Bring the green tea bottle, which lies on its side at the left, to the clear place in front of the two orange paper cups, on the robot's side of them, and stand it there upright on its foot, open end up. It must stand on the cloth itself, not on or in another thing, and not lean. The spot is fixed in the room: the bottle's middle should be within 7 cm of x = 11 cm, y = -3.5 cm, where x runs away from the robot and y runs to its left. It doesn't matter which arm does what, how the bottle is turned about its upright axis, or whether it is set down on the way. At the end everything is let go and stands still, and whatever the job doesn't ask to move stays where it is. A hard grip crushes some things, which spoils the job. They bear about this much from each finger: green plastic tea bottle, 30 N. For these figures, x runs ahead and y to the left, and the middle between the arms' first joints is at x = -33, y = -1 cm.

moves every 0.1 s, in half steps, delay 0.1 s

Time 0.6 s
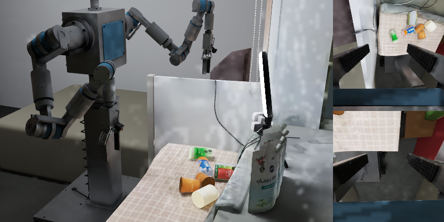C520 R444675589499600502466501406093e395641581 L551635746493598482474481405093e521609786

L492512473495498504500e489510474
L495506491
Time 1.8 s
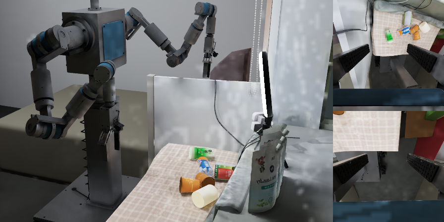C520 R444675589499600502466501406093e395641581 L552639739491597478478476405093e517613781

L534604430489476510500e457544463
L535640432493472511500e445550454
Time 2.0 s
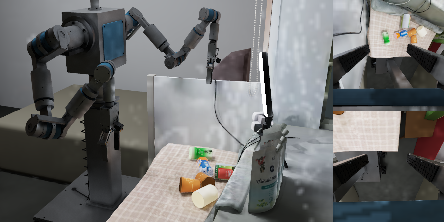C520 R444675589499600502466501406093e395641581 L555647734490596474485472405093e515616778

L526670442500474511500e435552451
L508692457505478509500e429548451
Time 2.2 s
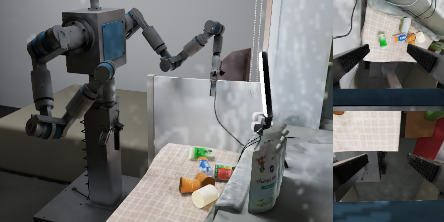C520 R444675589499600502466501406093e395641581 L559664726489595471496470405093e508621773

L487700475511486507500e426544455
L465688487515492505500e431534457
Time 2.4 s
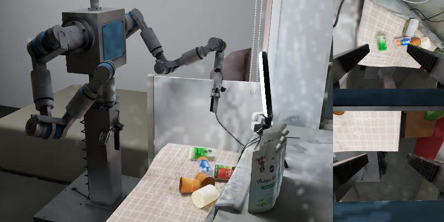C520 R444675589499600502466501406093e395641581 L559690722488596474504474404093e499627767

L451662494514498503500e438526463
L452622498511504502500e450518473
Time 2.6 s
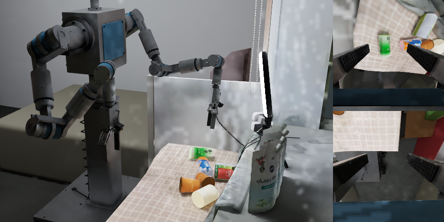C520 R444675589499600502466501406093e395641581 L555704721487597478506478403093e494629764

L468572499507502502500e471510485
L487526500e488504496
